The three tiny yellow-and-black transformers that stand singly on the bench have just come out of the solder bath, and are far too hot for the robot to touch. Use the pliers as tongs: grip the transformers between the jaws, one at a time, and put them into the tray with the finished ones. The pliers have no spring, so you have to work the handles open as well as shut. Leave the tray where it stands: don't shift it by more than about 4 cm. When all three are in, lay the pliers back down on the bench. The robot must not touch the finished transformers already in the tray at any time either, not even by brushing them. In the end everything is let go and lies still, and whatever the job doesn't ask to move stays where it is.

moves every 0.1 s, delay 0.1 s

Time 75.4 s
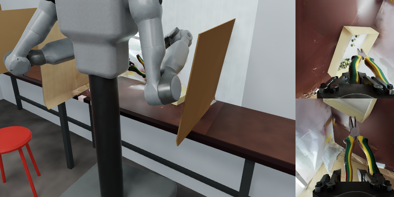C524 R496590596448548571454555430037e510584461 L482604592579558521523441577020e355573519

R519497485503506498500 L489505506516504502490
R516498487502505498500 L490505507517504502490
R511498491502504499500 L491507505516504503490
R508498494501503500500 L491507504516504504490
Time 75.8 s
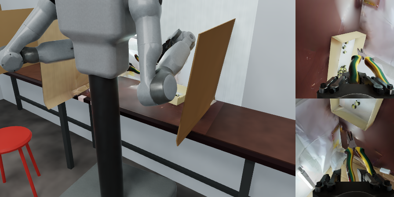C524 R504589590456546578451560437037e504579451 L478605596579553531530422556020e348568519

R505498496 L492507504516504504490
R504498497501502500500 L492507504516504504490
R503499498 L492508504516504506490
R502500498 L492509503516503507490
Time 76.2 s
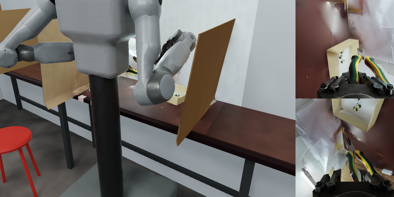C524 R505588588458545579449561439037e502578449 L475607598578549539538414533020e343564520

R502500499 L493508504516503507490
L493508503515503507490
L492508504515503508490
L492510503514503509490
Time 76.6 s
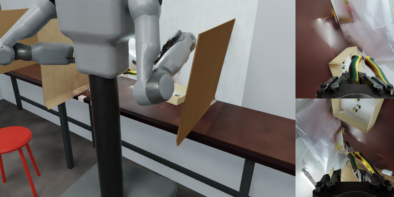C524 R506589588459545579449561439037e502578448 L472610601574547547549413510020e340561522

L493511503514503509490
L494511504514503510490
L494513504514503510490
L494513505514502510490
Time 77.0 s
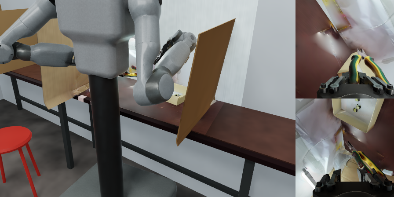C524 R506588588459545579449561439037e501578448 L469614602570547554561422489020e339561524

L494516504514502511490e503503500
L495516504514503511490
L494517504513503511490
L494518505513502512490
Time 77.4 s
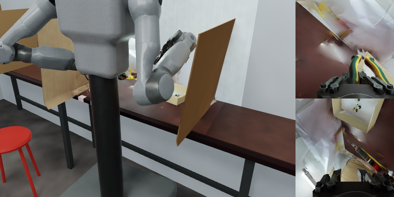C524 R506588588459545579449561439037e501578448 L467620604565546560571435473020e339562525

L494519504512502512490
L495519504512502512490
L495520504512503513490
L495520504511503513490
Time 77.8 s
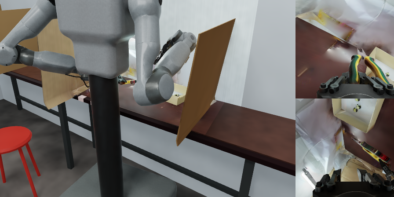C524 R506588588459545579449561439037e501578448 L464628606558546567581458458020e341564526

L495519503510502512490
L496517503509502511490e510508497
L499520502505501506490
L500523503
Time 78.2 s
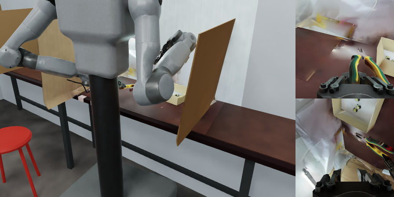C524 R506588588459545579449561439037e501578448 L463636607553546571584478451020e344568527

L501522503
L501520503
L500516502
L498517500
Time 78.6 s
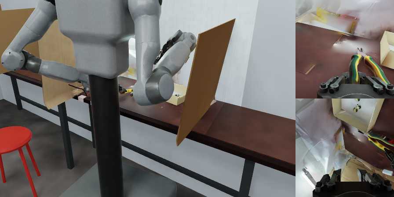C524 R506588588459545579449561439037e501578448 L464643608553545571584478451021e348570527

L498512499499500501516
L498505499499500501516
L499502500500499500514
hold
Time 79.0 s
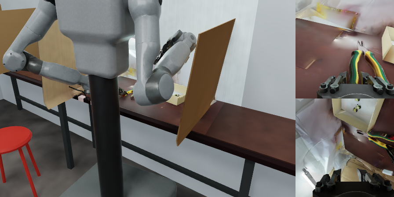C524 R506588588459545579449561439037e501578448 L463647608553546571584478451031e349571527

hold
hold
hold
L495489495
L492480491
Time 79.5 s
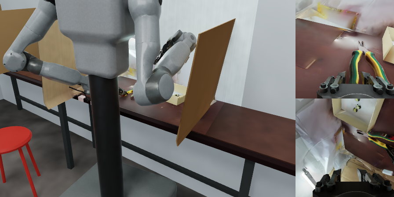C524 R506588588459545579449561439037e501578448 L463646608553546571585478451035e348571527

L494479490
L495482495
L495484497
L495486498
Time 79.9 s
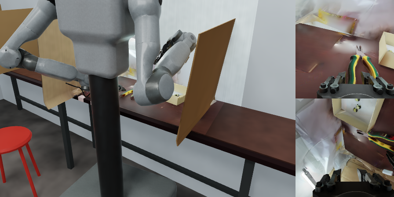C524 R506588588459545579449561439037e501578448 L461640605553546571585478451035e345567525

L496489498
L497492499
L497493499
L497493499
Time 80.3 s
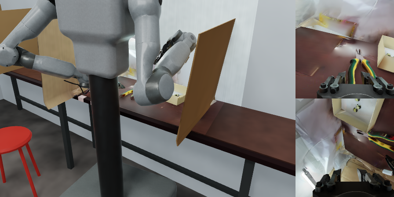C524 R506588588459545579449561439037e501578448 L460635604553546571585478451035e342565525

L497493499
L497493499
L497496499
L498498500
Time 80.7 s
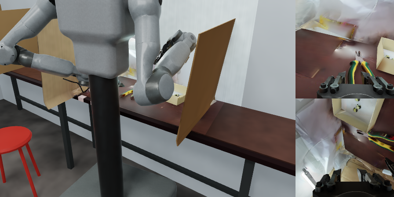C524 R506588588459545579449561439037e501578448 L459632603553546571585478451035e341563525

hold
hold
hold
hold
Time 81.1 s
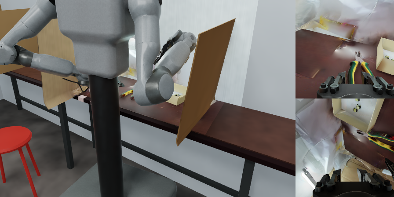C524 R506588588459545579449561439037e501578448 L459632603553546571585478451035e340563525

hold
hold
hold
hold
